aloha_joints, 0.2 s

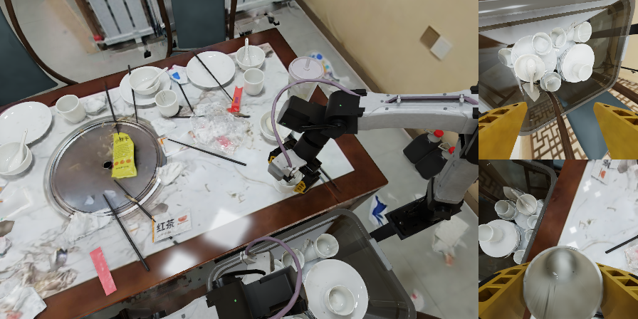R joints 49 107 87 -53 -25 -57, 215 -29 436, -16 47 -87, 94 34 1, 72. L joints -93 70 41 -38 6 -81, -30 119 396, -12 -40 -91, -21 -89 41, 93. Camera -9 201 1100, 43 -18 -88, -39 -92 0
[-1.622, 1.215, 0.720, -0.663, 0.103, -1.408, 0.99, 0.861, 1.875, 1.510, -0.927, -0.439, -1.001, 0.77]

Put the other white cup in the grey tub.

[-1.622, 1.215, 0.720, -0.663, 0.103, -1.408, 1.00, 0.927, 1.806, 1.386, -0.945, -0.467, -1.146, 0.62]
